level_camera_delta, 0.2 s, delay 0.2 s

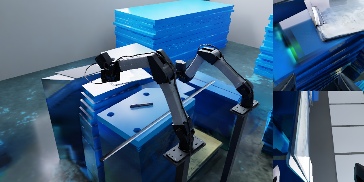R 123 687 1465, -100 -3 8, 3 -100 -1, 87. L -149 583 1180, -12 57 81, 99 -1 15, 49. Camera 1401, 0 49 87, 100 0 0

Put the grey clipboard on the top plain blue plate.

R478521501499508498499 L500500500500500500501
